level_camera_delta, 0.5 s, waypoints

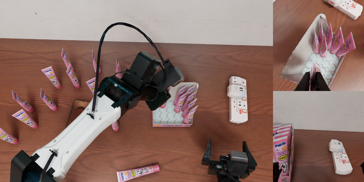R 270 682 157, 16 6 99, 98 -15 -15, 96. L 87 641 319, 58 73 35, 48 3 -87, 6. Camera 878, 0 90 44, 100 0 0

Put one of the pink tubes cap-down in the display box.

R500500500 L523519532500498500494
